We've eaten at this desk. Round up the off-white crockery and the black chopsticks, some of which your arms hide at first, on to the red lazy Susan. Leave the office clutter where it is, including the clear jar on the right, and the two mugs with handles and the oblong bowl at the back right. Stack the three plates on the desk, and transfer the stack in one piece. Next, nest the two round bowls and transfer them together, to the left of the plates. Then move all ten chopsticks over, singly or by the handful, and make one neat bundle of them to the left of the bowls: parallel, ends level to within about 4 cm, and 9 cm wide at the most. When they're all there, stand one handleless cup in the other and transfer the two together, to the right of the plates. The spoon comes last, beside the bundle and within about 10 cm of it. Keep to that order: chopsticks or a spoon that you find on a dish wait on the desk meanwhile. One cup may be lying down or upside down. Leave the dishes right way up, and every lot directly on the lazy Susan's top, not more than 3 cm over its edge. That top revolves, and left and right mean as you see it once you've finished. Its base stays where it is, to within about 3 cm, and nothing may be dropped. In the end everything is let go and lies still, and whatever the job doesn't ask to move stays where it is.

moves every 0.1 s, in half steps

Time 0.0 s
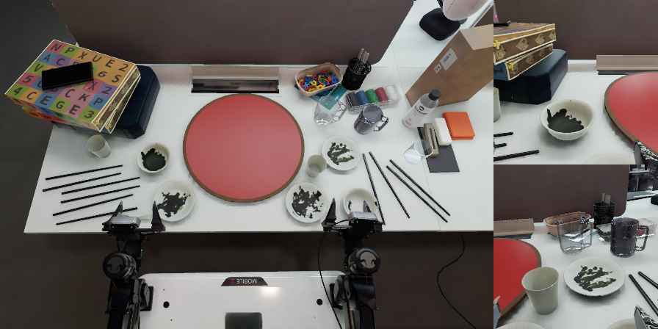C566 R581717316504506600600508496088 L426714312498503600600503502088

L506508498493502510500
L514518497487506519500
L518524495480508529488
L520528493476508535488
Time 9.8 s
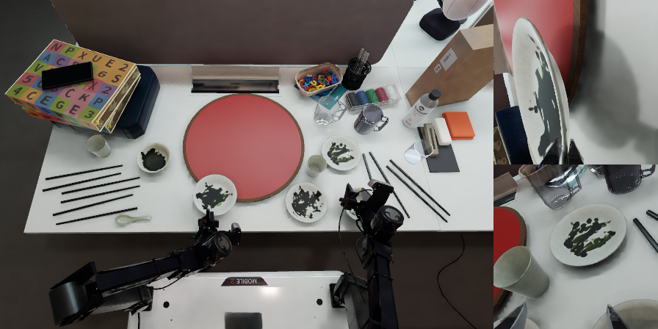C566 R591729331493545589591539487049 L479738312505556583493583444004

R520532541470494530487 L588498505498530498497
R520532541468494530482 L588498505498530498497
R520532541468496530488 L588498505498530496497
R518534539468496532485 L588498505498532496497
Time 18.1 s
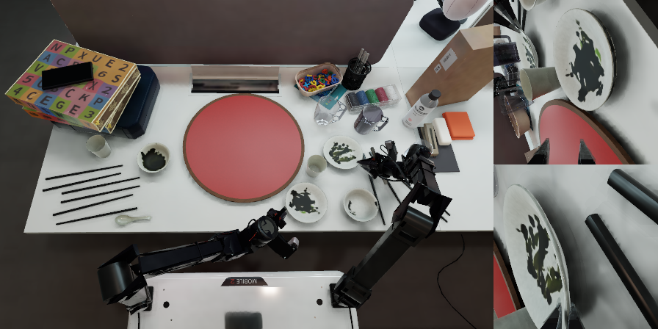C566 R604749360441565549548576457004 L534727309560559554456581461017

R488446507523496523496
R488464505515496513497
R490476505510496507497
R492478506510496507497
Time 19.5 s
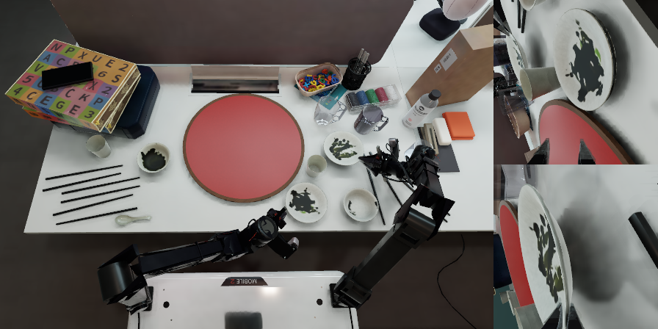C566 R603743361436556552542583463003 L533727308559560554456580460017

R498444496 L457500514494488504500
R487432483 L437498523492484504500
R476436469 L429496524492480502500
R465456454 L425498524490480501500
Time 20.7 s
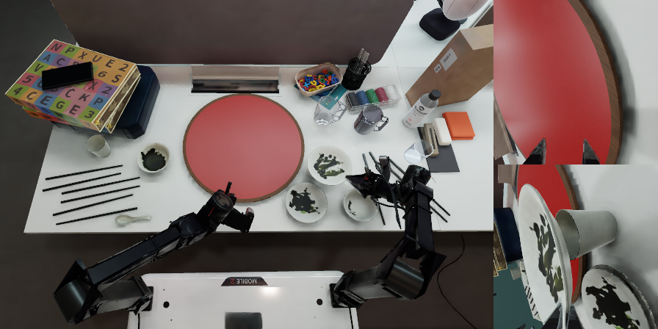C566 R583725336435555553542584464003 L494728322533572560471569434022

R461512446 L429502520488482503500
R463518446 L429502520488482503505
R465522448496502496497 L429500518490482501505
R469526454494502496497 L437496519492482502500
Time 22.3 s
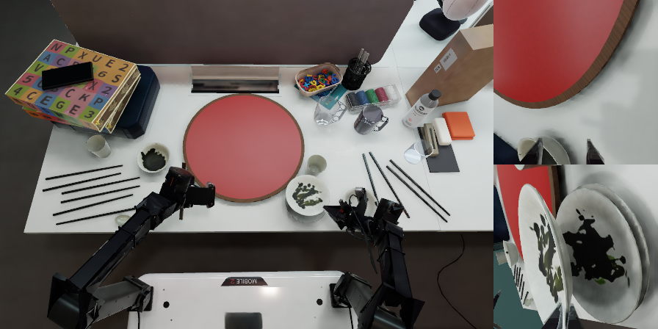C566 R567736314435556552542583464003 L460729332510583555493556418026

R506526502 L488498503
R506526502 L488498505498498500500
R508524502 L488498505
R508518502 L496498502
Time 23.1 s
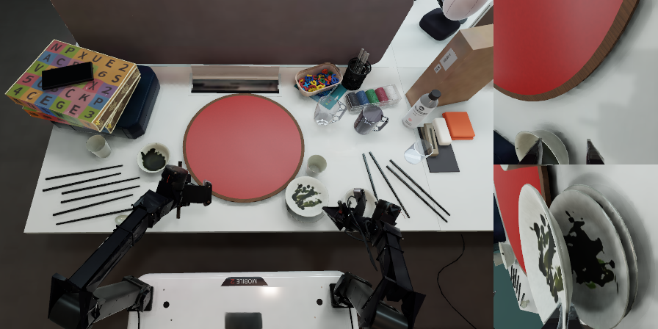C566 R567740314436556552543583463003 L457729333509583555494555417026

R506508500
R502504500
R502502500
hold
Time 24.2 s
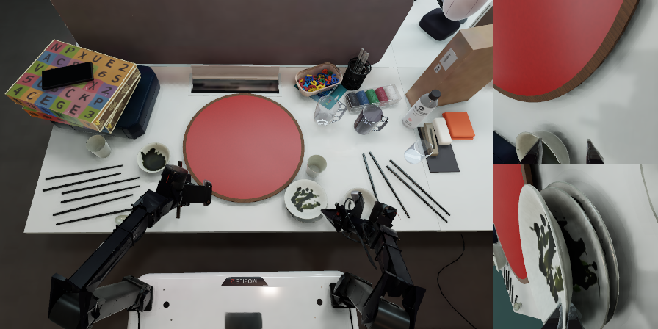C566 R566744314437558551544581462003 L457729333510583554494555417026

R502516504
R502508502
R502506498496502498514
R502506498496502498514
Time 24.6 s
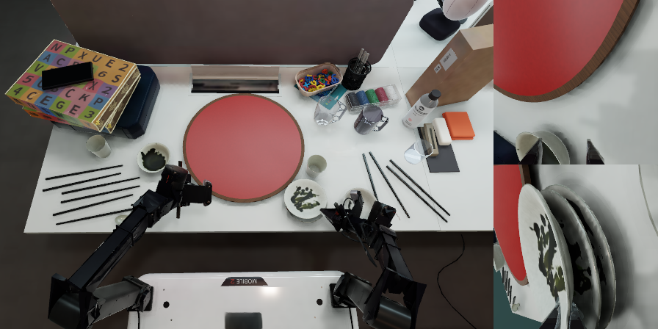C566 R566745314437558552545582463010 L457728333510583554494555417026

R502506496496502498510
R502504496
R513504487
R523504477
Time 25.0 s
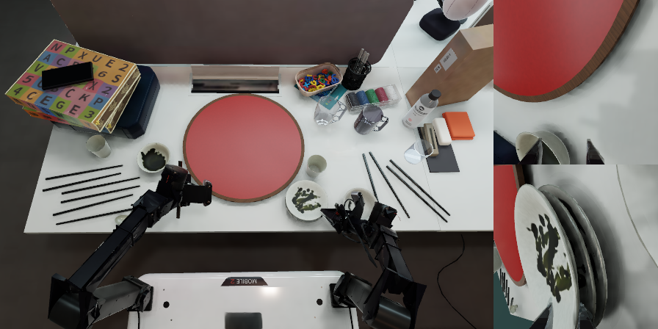C566 R568746313438560551545580461016 L457728333510583554494555417026

R528488469
R524470463
R512440457
R503418452
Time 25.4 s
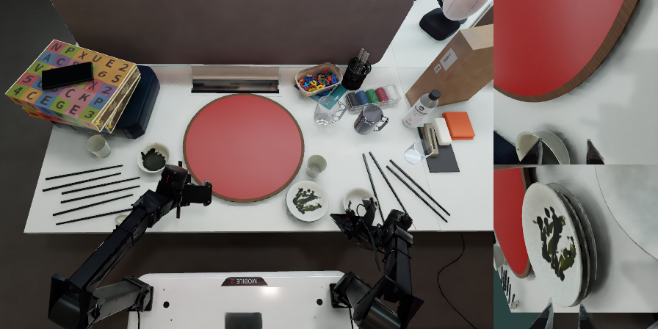C566 R573738307440560553546580462016 L457728333510583554494555417026

R494414456
R490422457496496506500
R492454471496498506500
R491482485
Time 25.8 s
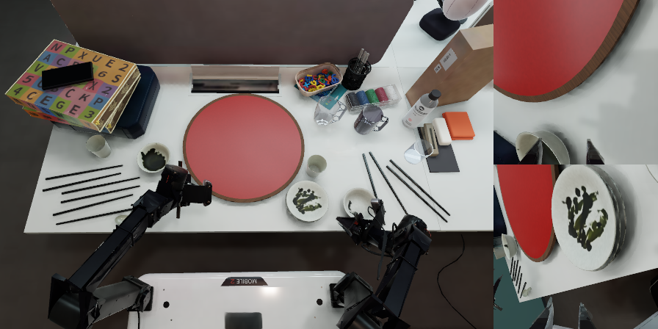C566 R573726302439560552546580462016 L457728333510583554494555417026

R494496494
R498496498
R496498498
R498498498
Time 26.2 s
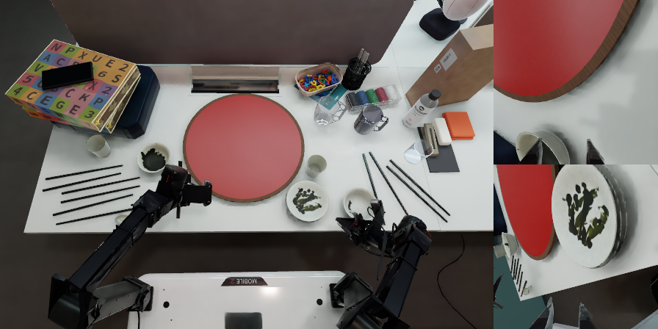C566 R573726301438559551545580461016 L457728333510583554494555417026

hold
hold
hold
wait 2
R492504502500512498500 L481508509496494502500
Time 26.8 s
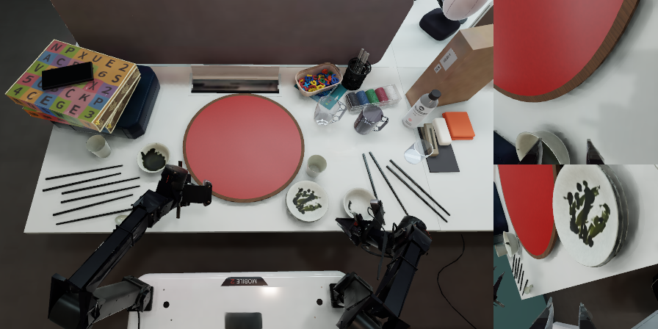C566 R572726301438559552545581461016 L457728333509583554494555417026

R484510503498524498500 L463514516494490504500
R480518507494534500506 L447524521492486504500
R481524509492542500506 L443528523492484504500
R485524511492548500507 L443528525492484504500
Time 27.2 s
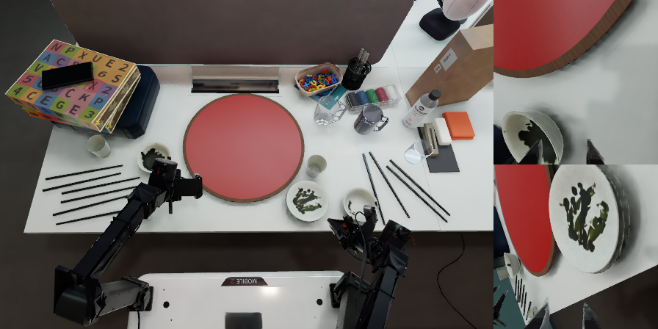C566 R567728301447560560540580455021 L448732336503586551501551414026

R487522513492552502500 L444524527492486502500
R489522515492554502506 L453520525494488502500
R491520516494556502505 L457520522494488502500
R493518518496558500507 L465518516496490502500
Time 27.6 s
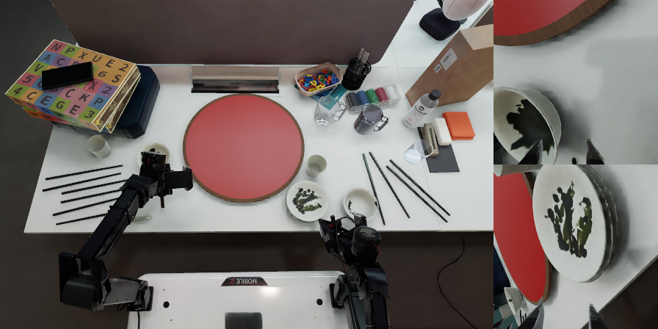C566 R560734301466565568527576441029 L437736341497588547509547412026

R495516518496558500505 L467516514496492502500
R497512520500558500505 L473512515498494502500
R497510520502558502500 L475512513498494500500
R497508520504554502500 L481510511498494500500
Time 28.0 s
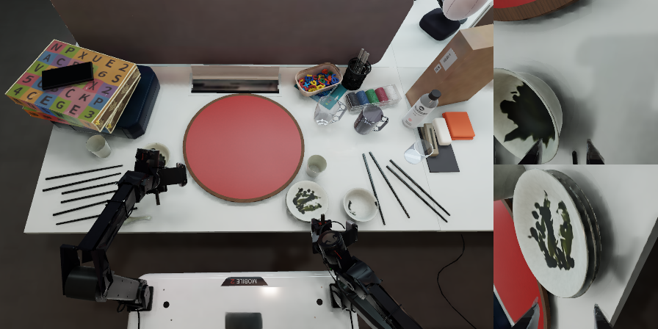C566 R556739302487570571512572431035 L432738343494589545513545412026

R495504518506548502500 L483510509498494500500
R493498518508542502500 L486508507
R495498516508536502500 L486508507498496502500
R497498514508528502500 L488506507
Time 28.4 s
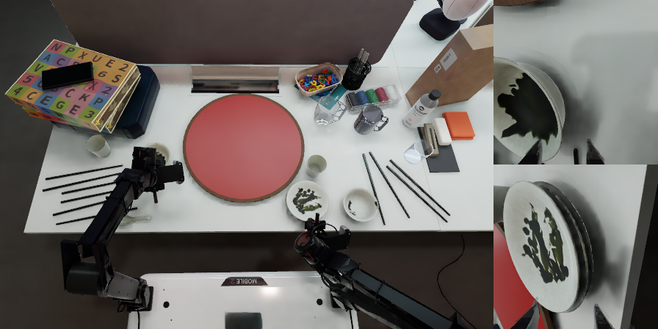C566 R554742304502571570499570429035 L429740345492590544515544412026

R499498512508524502500 L488508505498496502500
R499500512508518502500 L486508505
R501500512510516501500 L486508505496496502500
R501500510510514501500 L486508505
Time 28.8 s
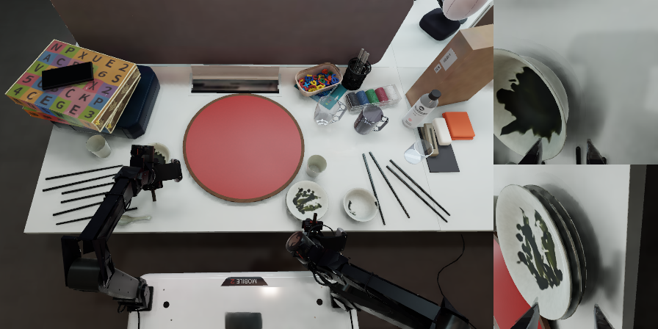C566 R553744304507571570493570429035 L427740346491590542517543412026

R501502510508514500500 L488508503498496502500
R501500510508512500500 L492508500
R501498510508510500500 L496504500
R503494510510508499500 L498504500
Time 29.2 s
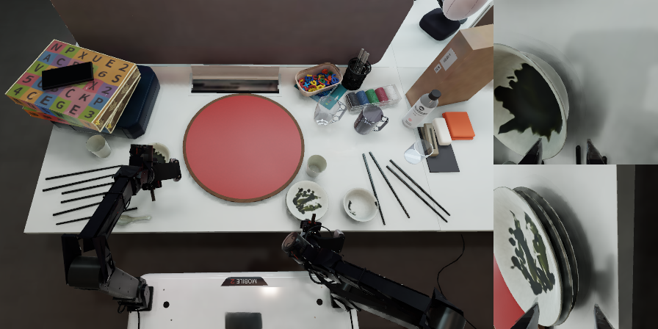C566 R552746304510572569490570429035 L426741346491590542518543411026

R503492510510506499500 L498502500
R505490510508506498500 L498502500
R505490510508506498500 L498504500
R506490508508506498500
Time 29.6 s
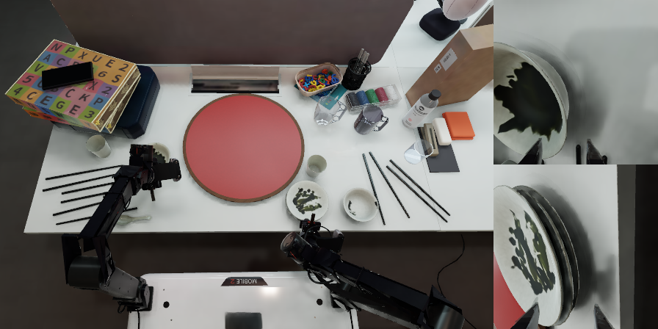C566 R552746304511571570489570430035 L426741346490590542518543411026

R508490508508504498500
R504492506506502498500
R502496504
hold
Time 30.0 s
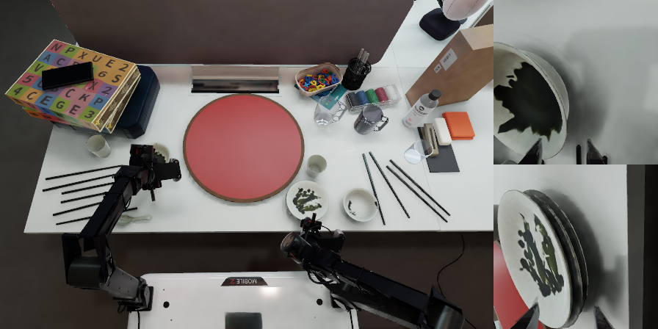C566 R553745305512569571488572432035 L426741346490590542518543411026

hold
hold
hold
R500512504
R500524508
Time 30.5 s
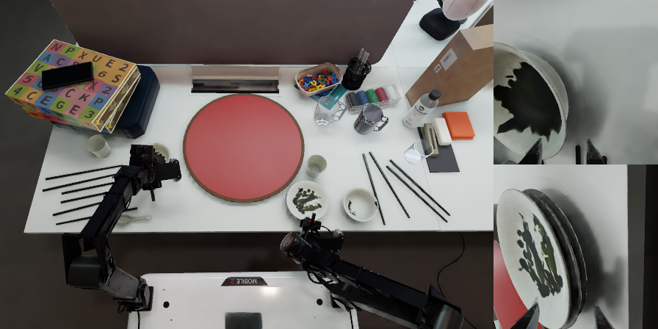C566 R553746306513569572489573432035 L426741346490590542517543411026

R499530514
R497532518
R497524524
R498516530
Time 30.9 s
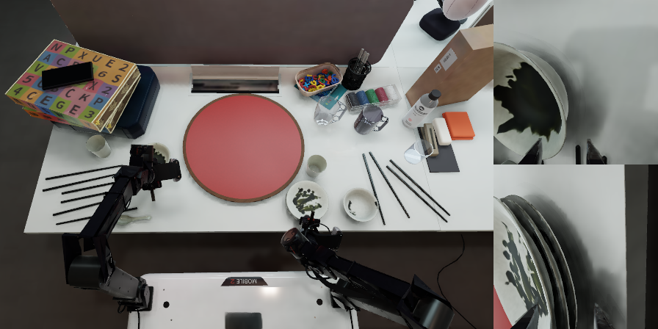C566 R554751309514568572489573433035 L426741346490590542517543411026

R498510530
R499508526
R495504516
R494502506
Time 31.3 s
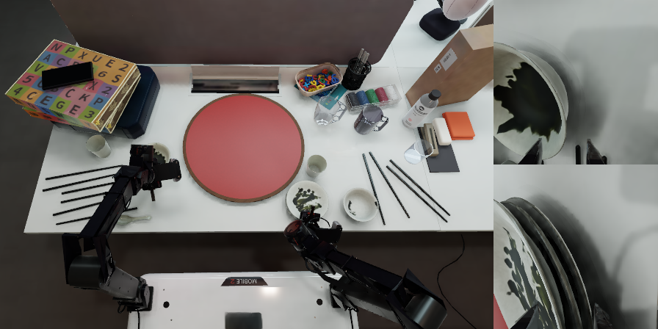C566 R554753313513568572489573433035 L426741346490590542517543411026

R496500502500498502464
R496500500500500502464
R496502500498498502477
R498510494494498502479
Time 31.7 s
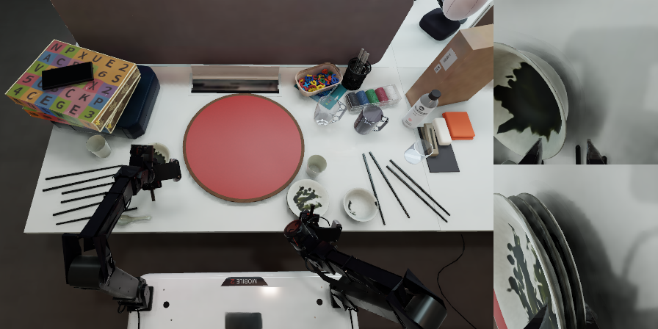C566 R554751315514566574489575435021 L426741346490590542517543411026

R496498492504498500479
R496486492514498499479
R498472494524500497490
R498458502534502496490
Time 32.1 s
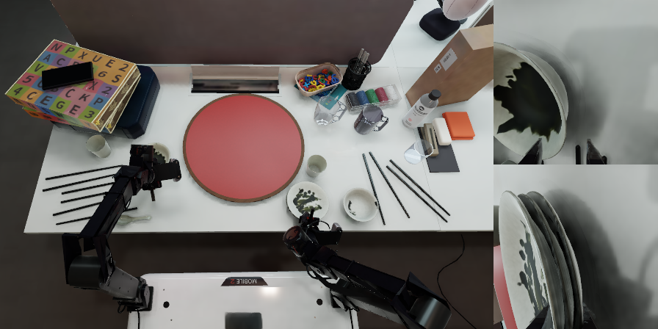C566 R554750312513561578492579439019 L426741346490590542517543411026

R500450504540502496481
R503436512548506497482
R509424521550512497482
R513420523552516499490
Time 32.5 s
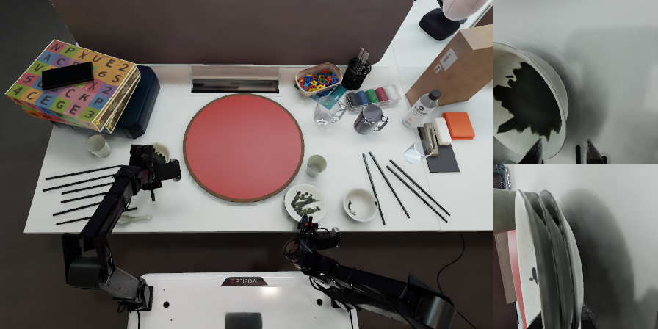C566 R552747311509549587498587451018 L426741346490590542517543411026

R515434521540518500490
R513446519530518502490
R513456517522516501490
R511456517522514503490
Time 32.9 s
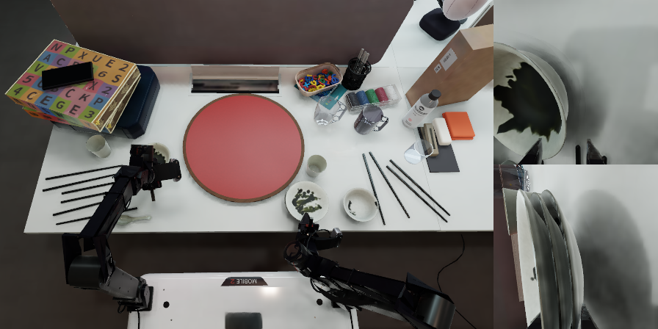C566 R553745311510543589499590456018 L426741346490590542517543411026

R511456517522516505490
R511458515522516505490
R513464511518514501490
R514474509514512501490
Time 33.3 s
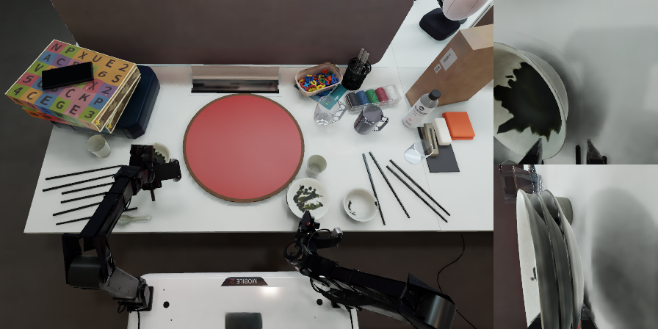C566 R553741313513538592495593463018 L426741346490590542517543411026

R510484505508508498490
R506492502504504498490
R504498500
hold
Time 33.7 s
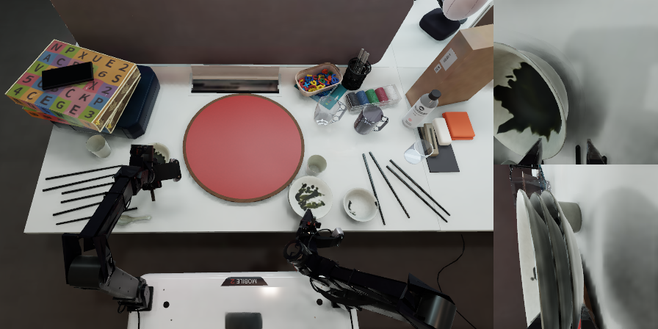C566 R554739313515535592494594465018 L426741346490590542517543411026

hold
R498476506
R491452512
R476450529
R468464540
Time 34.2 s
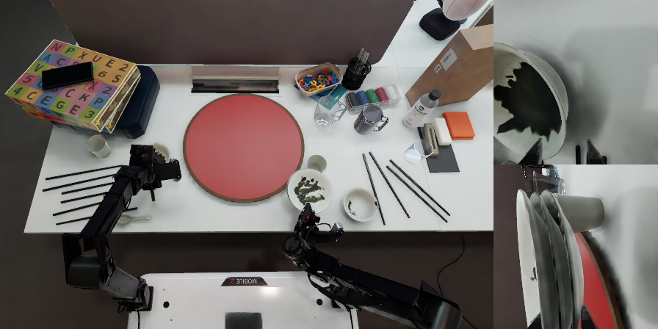C566 R552732316516534593493594467018 L426741346490590542517543411026

R457482550
R447490555
R439496559498494504490
R439500559500494506490
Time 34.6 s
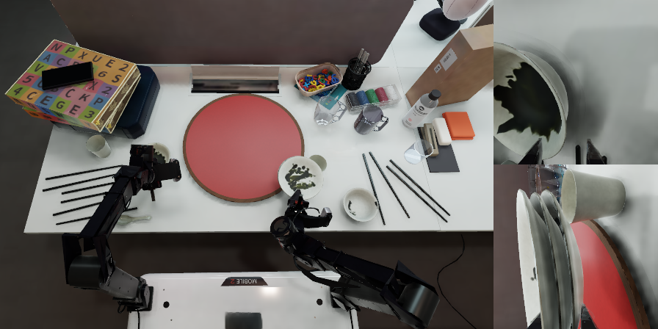C566 R545730326519534592496594466018 L426741346490590542517543411026

R441506559500494506490
R443510559500494506490
R441514559500494506490
R441516559500494506490
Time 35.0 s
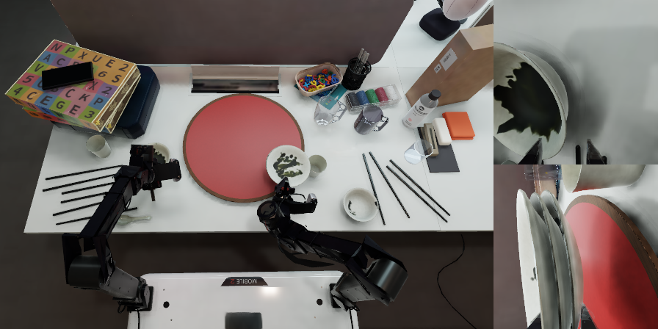C566 R534733339520535592497594465018 L426741346490590542517543411026

R443516555500494508490
R447514551502494508490
R458514540500494508490
R466514530498492506490
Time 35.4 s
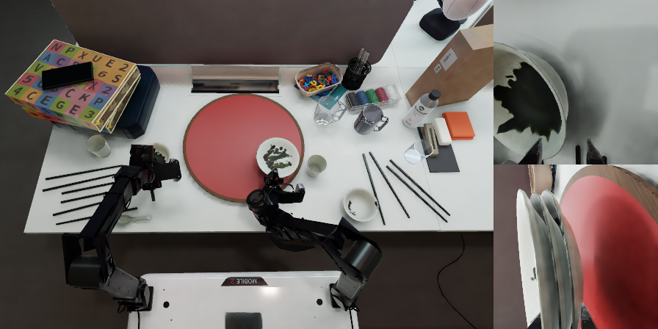C566 R528736347519535592496594465018 L426741346490590542517543411026

R477518517496494506490
R482522507494494508490
R486524503491494510490
R488526501489494509490
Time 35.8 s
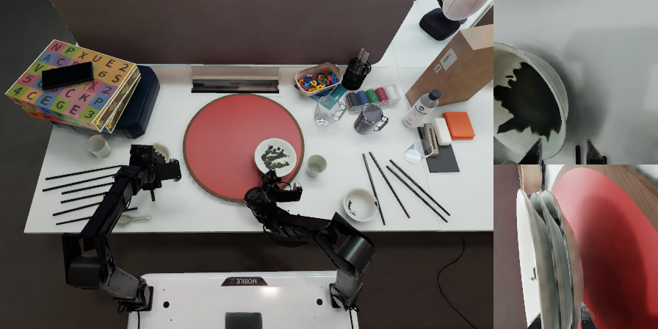C566 R527741348519538590495592462018 L426741346490590542517543411026

R488528501481494509506
R488528499475494511500
R488526499473494511514
R488528495475496509505
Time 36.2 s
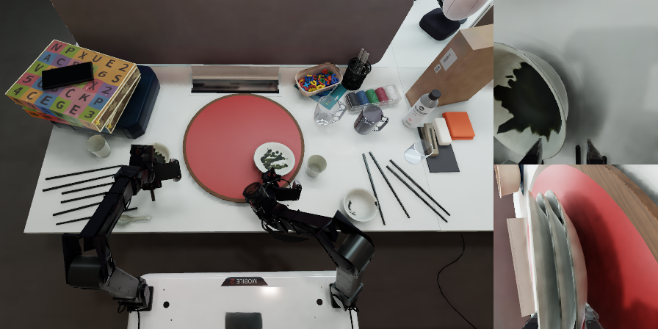C566 R526743349518548586492588453025 L426741346490590542517543411026

R488524493480494507514
R491522489484492505510
R491522489488492505507
R491520489490492505500
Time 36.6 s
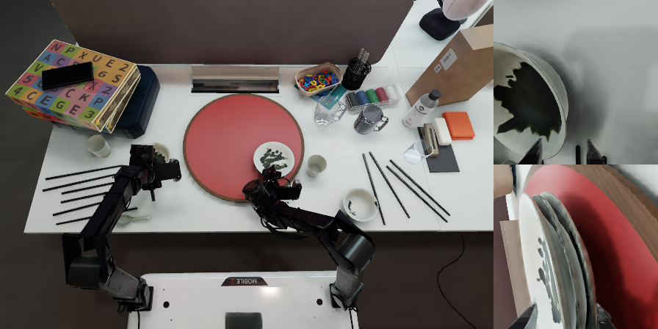C566 R526744349518551584491586450037 L426741346490590542517543411026

R487510477490492505500
R486502465490492503500
R484492455492492504500
R487486451492494502500
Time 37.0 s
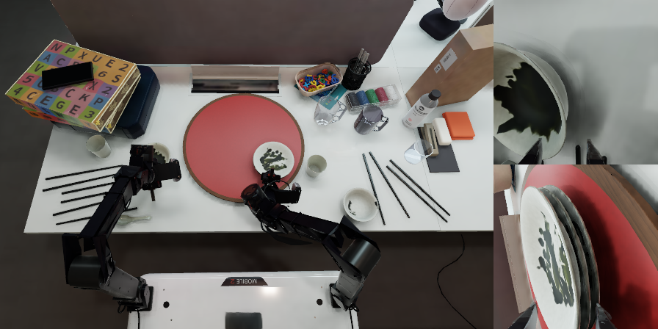C566 R524741345516551584490586450037 L426741346490590542517543411026

R497474450492496500500
R503472448488494499500
R511454451488494499500
R517442451488494497500
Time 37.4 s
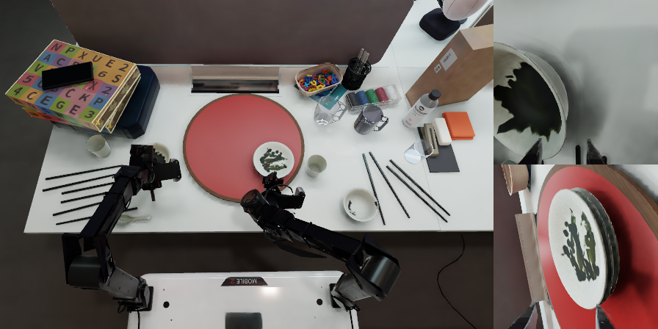C566 R525729338515551585489586451037 L426741346490590542517543411026

R518442457488496497500
R516450461486496495500
R510486470486494495500
R503512480486494495500
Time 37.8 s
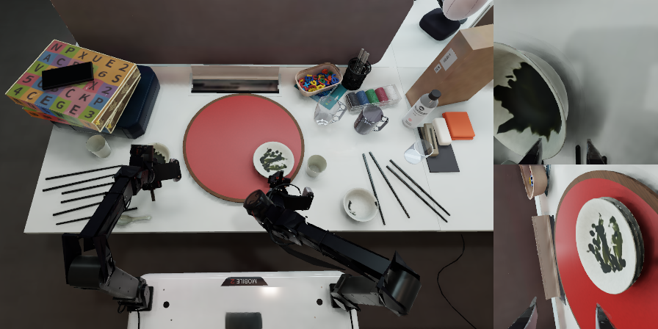C566 R528717334516550585488586451037 L426741346490590542517543411026

R499526486486494497500
R497524488488494497500
R495522488488494499500
R495522488488494499500
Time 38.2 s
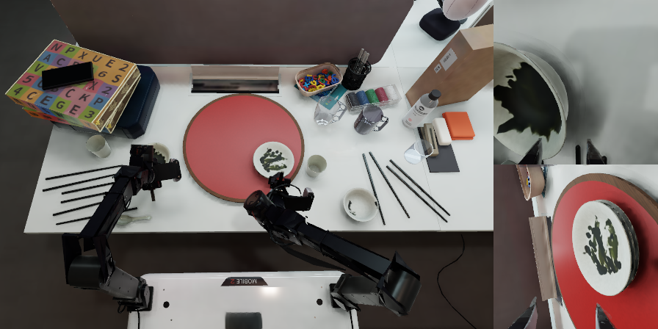C566 R528718333516552584489585449037 L426741346490590542517543411026

R495520490490494499500
R496514494494496500500
R498508496
R500504498
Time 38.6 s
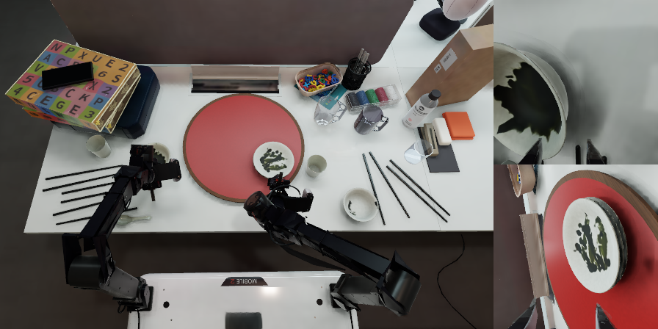C566 R528720332514555582490584446037 L426741346490590542517543411026

hold
hold
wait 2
L498510508
L495522516
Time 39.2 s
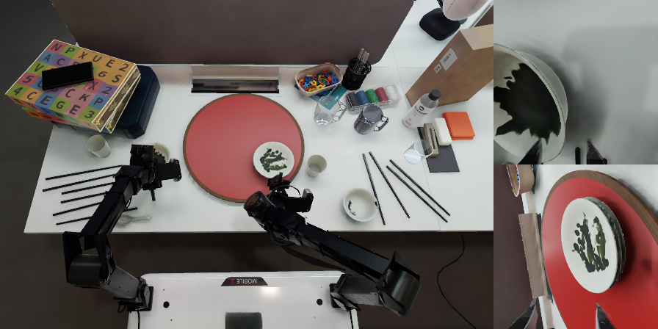C566 R528720332514555582491583446037 L426743347490591541518542411026

L493530520
L495530522
L497524518
L499520514
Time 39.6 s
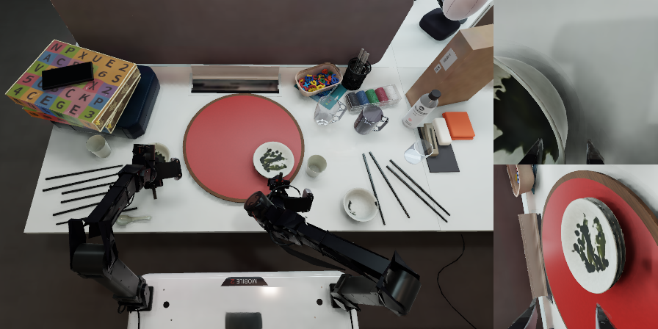C566 R528720332514555582491583446037 L425748350489591541519542411026

L499510510
L500504504
L500500502500502498474
L500498502500502498474
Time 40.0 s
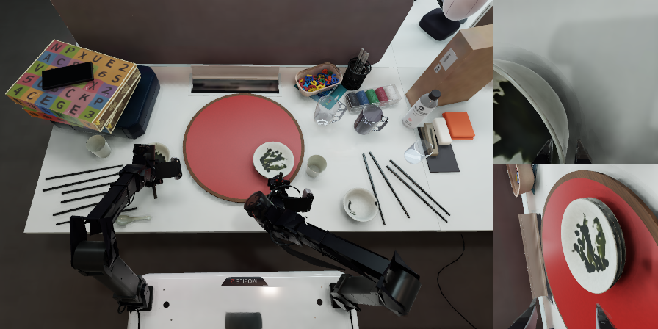C566 R528720332514555582491583446037 L424750350490590541519543411010

L502498502500502498488
L502498500498500500496
L502484500502500500495
L502468500504500500495
